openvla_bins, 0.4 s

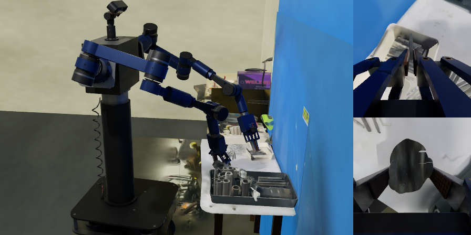R 217 236 1789, 22 85 48, 57 29 -77, 66. L 410 162 1915, 28 95 -17, -87 17 -47, 7. Base. Camera 851, 0 -94 -34

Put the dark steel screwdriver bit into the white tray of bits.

130 128 127 128 129 128 207 128 128 128 128 128 128 8 128 128 128
